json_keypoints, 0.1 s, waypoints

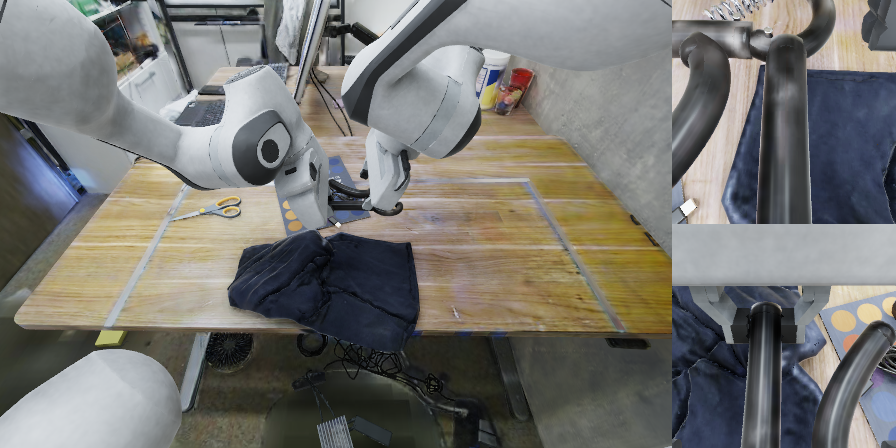R 491 -28 213, 1 42 -91, 100 0 1, 77. L 480 48 177, 0 -40 -92, -100 0 0, 21. Camera 11 24 616, 69 1 -73, 0 -100 -2
{"right": {"points": [490.1, -78.8, 321.4, 442.6, -28.0, 212.2, 539.8, -28.3, 213.1]}, "left": {"points": [480.3, 95.5, 287.3, 460.1, 48.0, 177.1, 500.6, 48.0, 177.1]}}

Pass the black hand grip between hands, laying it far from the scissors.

{"right": {"points": [497.5, -61.4, 280.1, 448.4, -10.8, 171.4, 546.4, -10.8, 171.2]}, "left": {"points": [481.4, 96.1, 287.3, 471.0, 48.5, 177.2, 491.0, 48.5, 177.1]}}
